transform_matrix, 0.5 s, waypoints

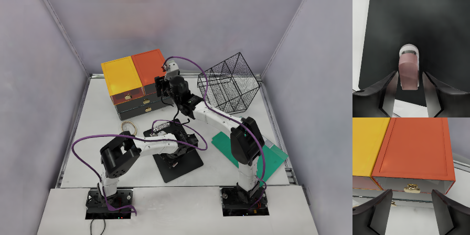R 468 58 267, 87 44 -20, 44 -90 -6, 63. L 172 21 30, 24 25 -94, 69 -72 -1, 37. Camera -162 9 970, 53 -1 -85, -2 -100 0
right matrix: 0.207 0.438 0.875 0.468 0.039 -0.897 0.440 0.058 0.978 -0.057 -0.203 0.267; gripper: 0.063
left matrix: 0.678 0.694 0.241 0.172 0.648 -0.719 0.250 0.021 0.347 -0.013 -0.938 0.030; gripper: 0.037

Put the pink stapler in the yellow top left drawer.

right matrix: 0.206 0.439 0.875 0.468 0.038 -0.897 0.441 0.058 0.978 -0.058 -0.201 0.267; gripper: 0.062
left matrix: 0.678 0.695 0.240 0.173 0.648 -0.719 0.251 0.025 0.347 -0.015 -0.938 0.023; gripper: 0.032
